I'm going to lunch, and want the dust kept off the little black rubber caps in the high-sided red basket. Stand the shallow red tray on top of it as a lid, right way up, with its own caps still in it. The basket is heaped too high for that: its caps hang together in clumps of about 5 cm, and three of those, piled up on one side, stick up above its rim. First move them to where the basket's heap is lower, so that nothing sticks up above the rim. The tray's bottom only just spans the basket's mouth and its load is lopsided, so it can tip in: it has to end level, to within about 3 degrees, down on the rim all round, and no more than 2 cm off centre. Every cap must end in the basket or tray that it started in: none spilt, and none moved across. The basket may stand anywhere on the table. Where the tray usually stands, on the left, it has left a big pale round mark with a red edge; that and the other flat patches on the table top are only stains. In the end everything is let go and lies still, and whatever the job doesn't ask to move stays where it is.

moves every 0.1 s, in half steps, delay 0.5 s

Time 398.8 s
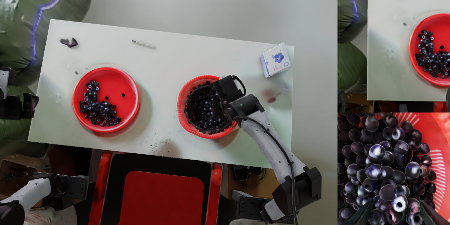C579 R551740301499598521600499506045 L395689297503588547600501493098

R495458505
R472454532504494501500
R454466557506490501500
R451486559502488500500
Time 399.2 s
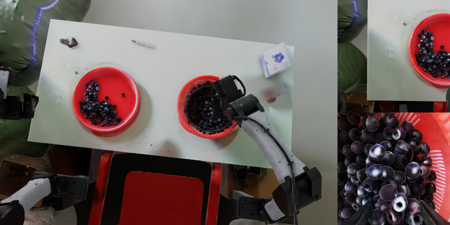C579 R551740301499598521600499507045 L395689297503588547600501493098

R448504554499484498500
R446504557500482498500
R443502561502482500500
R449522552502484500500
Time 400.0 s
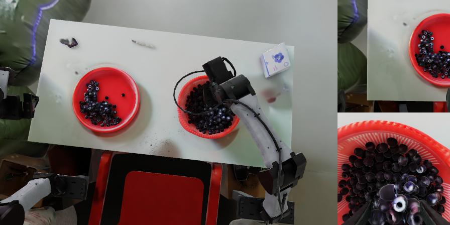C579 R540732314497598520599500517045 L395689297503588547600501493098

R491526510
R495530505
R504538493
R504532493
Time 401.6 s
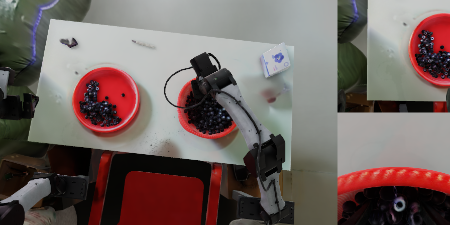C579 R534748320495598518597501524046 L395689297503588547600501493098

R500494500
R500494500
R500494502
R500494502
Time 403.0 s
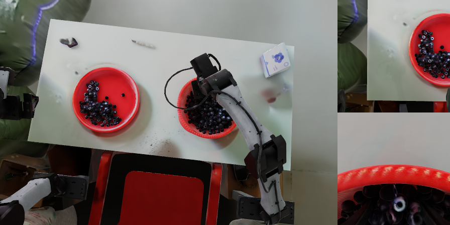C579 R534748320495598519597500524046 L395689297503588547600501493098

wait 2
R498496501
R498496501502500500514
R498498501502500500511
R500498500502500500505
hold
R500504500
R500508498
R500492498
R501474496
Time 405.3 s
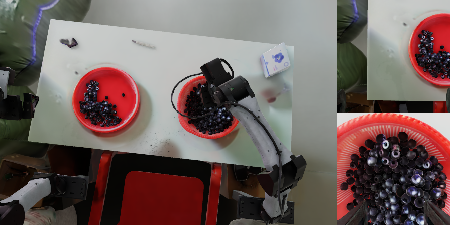C579 R542730306496598517598500522057 L395689297503588547600501493098

R522516474492508500500
R521512478492508500500
R521512480492508500500
R521514482492508500500
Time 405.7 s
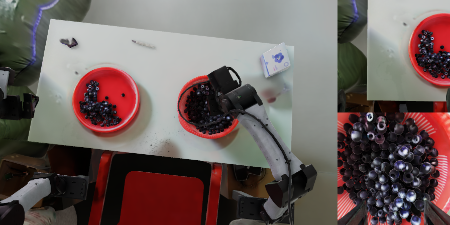C579 R546730301498599515598499519057 L395689297503588547600501493098

R521516480492508500500
R519516480492508500500
R516514485492506500500
R512516491494506501500
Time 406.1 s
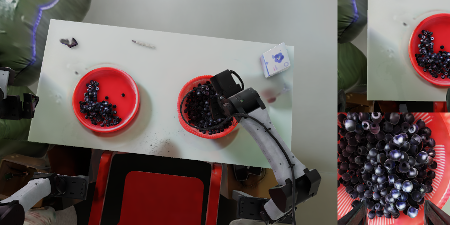C579 R548729298498599514598499518057 L395689297503588547600501493098

R512518494492506500500
R510516494492506500500
R509516496494506501500
R509516496494506501500
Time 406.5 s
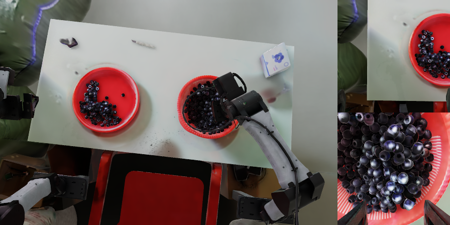C579 R550729296499599514598499517057 L395689297503588547600501493098

R508516494494504501500
R503512497496504501500
R500508498
R498506500
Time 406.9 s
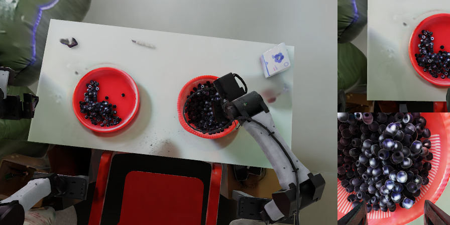C579 R550729296499599513599499517057 L395689297503588547600501493098

R500506500
R500504500
hold
hold
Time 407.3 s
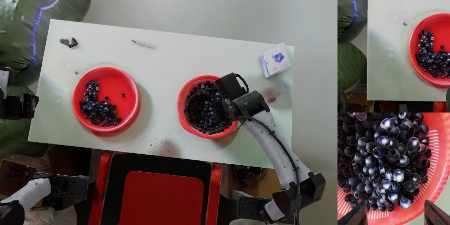C579 R551730295499599511599500515057 L395689297503588547600501493098

hold
R500520500498498500515
R502534500498498500515
R503534497496498499508
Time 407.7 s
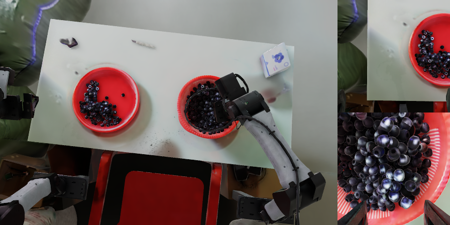C579 R551731295499599511599500514057 L395689297503588547600501493098

R503532495
R502528499
R503528497
R503524497
R501522496
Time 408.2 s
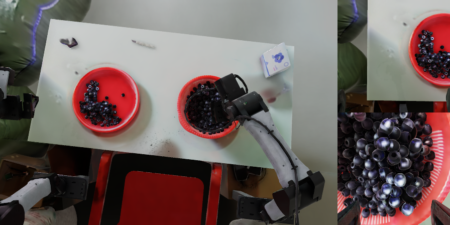C579 R551734295498599511599500514071 L395689297503588547600501493098

R501522496
R500522498
R502520499499496498500
R502514499
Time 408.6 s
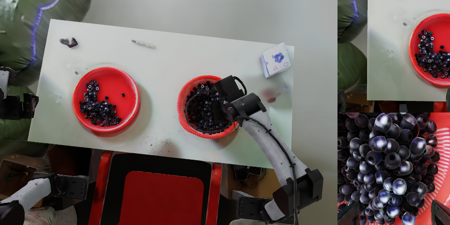C579 R552738295498599511599500514071 L395689297503588547600501493098

R502510499
R502508499
R500506498
R500506498
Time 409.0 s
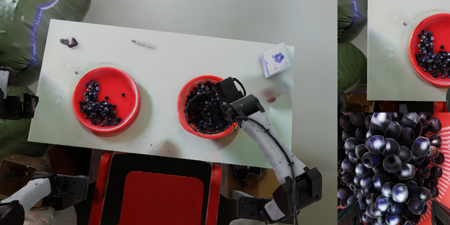C579 R552741295498599511599500514071 L395689297503588547600501493098

R500506500
R500504500
R500504500
hold
hold
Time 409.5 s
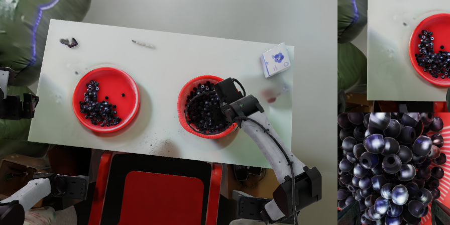C579 R552742295498599511599500514071 L395689297503588547600501493098

hold
R500500500500500500495
R500500500500500500495
R500500500500500500492
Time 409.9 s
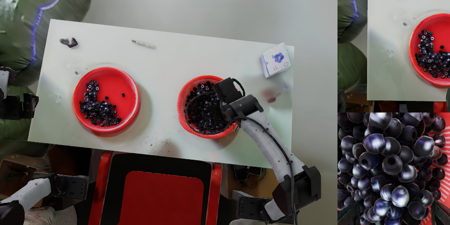C579 R552742295498599510599500515071 L395689297503588547600501493098

R500500500500500500492
R500500500500500500492
R500500500500500500492
R500500500500500500492
R500500500500500500492
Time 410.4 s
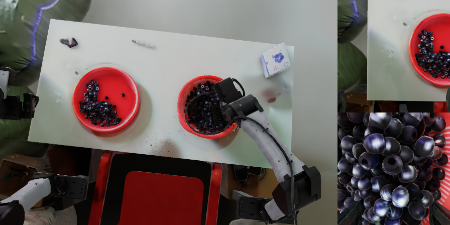C579 R552742295498599510599500515064 L395689297503588547600501493098

R500500500500500500492
R498500500500500502492
R498498500500500502495
R498498500500500502495
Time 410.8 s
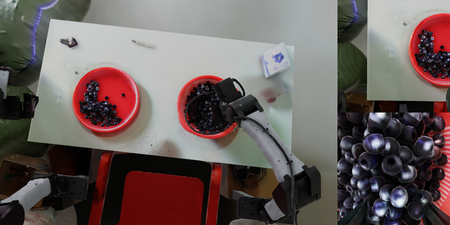C579 R552742295499599510599500515052 L395689297503588547600501493098

R498500500500500502506
hold
hold
hold
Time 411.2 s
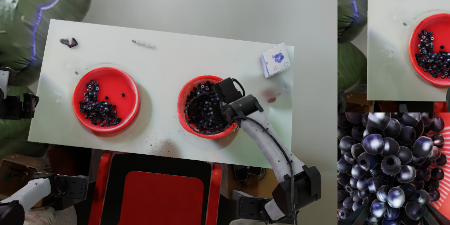C579 R552742295499599510599499515050 L395689297503588547600501493098

R500480500
R500460500
R476440515502506500500
R451426536508512502500
R427446549510520502500
R415470546508524502500
R425488540506526499500
R427490541506530499500
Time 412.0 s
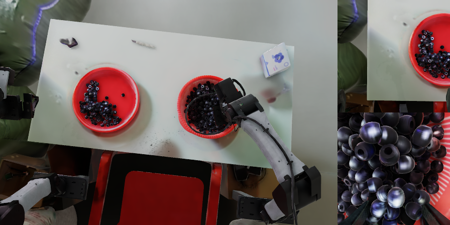C579 R552739293500600506599499515050 L395689297503588547600501493098

R426484542508532500500
R426482542510530500500
R441506533510526500500
R455524526508524500500
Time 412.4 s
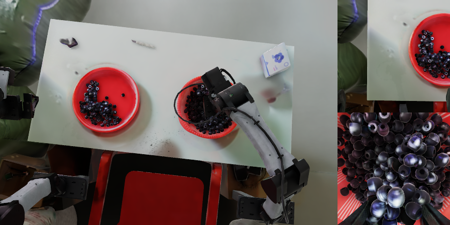C579 R540735300499600507600500508050 L395689297503588547600501493098

R469530519507520497500
R477518519508516500500
R484512515510510500500
R491508510510508500500
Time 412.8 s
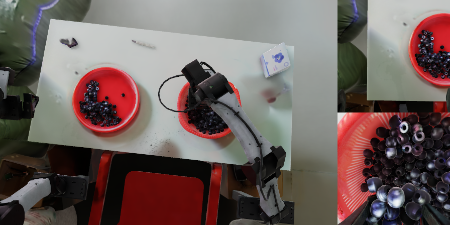C579 R528736306500600508600500497050 L395689297503588547600501493098

R500514502505506497500
R503510497503504497500
R500502500507504497500
R500502498507502497500
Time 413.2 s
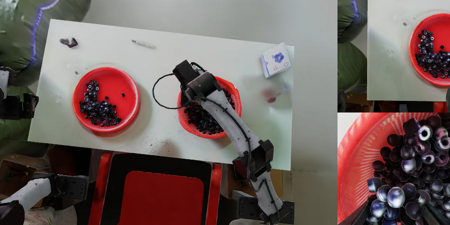C579 R525742308501600508600500490050 L395689297503588547600501493098

R502496499506502499500
R502498499506504499500
R502498499504504499500
hold
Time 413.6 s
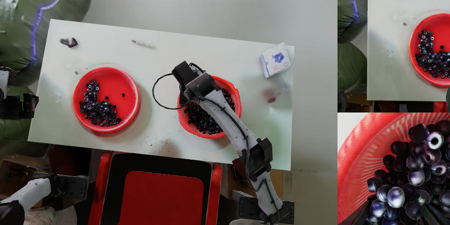C579 R525747308501600507599499489050 L395689297503588547600501493098

hold
hold
hold
hold
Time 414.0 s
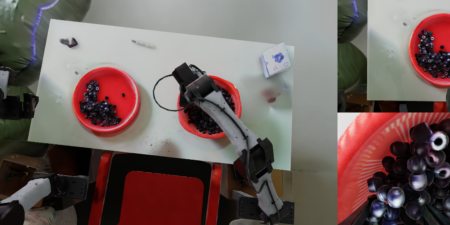C579 R525748308501600509599500489050 L395689297503588547600501493098

hold
hold
hold
hold
